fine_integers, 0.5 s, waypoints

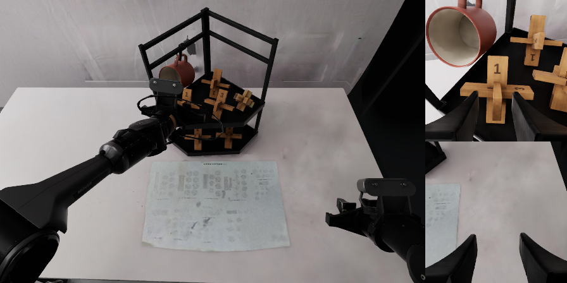R 202 -300 200, 69 -5 -72, -2 -100 6, 44. L 470 103 224, 86 -16 -49, -19 -98 0, 34. Camera 10 2 715, 57 2 -82, 2 -100 -1
20173,-29952,20036,28615,109,11442,4445,47023,10342,22383,26217,-2442,15333,3359

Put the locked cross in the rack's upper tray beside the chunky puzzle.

20185,-29956,20028,28613,117,11442,4546,45964,10562,23321,26237,-2429,15392,3404
